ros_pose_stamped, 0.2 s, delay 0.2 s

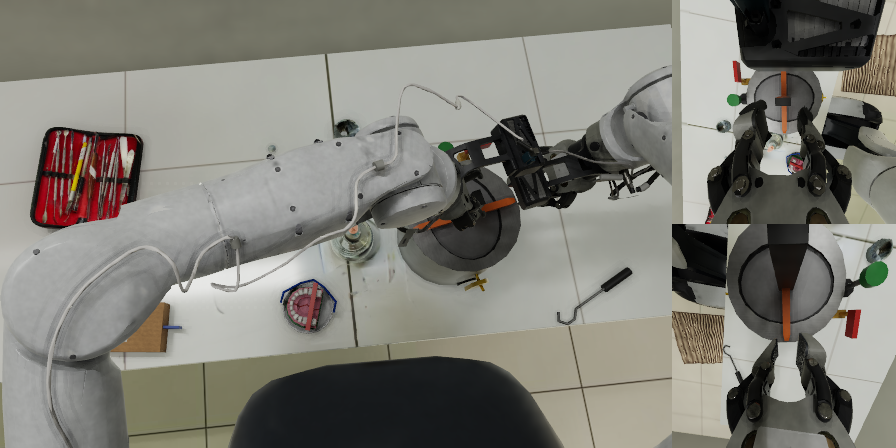R 421 -309 190, -8 49 -87, 98 19 1, 26. L 401 -206 264, 11 -54 -84, -98 -20 0, 38. Camera 188 6 993, 26 -3 -97, -10 -100 0
right_pose: {position: {x: 0.4213, y: -0.3091, z: 0.1897}, orientation: {x: -0.615, y: -0.744, z: -0.170, w: 0.196}}
right_gripper: {position: 0.0259}
left_pose: {position: {x: 0.4005, y: -0.2062, z: 0.2645}, orientation: {x: 0.742, y: -0.607, z: 0.222, w: 0.180}}
left_gripper: {position: 0.0378}

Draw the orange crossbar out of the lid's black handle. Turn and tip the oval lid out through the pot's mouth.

right_pose: {position: {x: 0.4193, y: -0.3028, z: 0.1762}, orientation: {x: -0.615, y: -0.745, z: -0.167, w: 0.198}}
right_gripper: {position: 0.0264}
left_pose: {position: {x: 0.4028, y: -0.2167, z: 0.2439}, orientation: {x: 0.742, y: -0.607, z: 0.220, w: 0.180}}
left_gripper: {position: 0.0389}
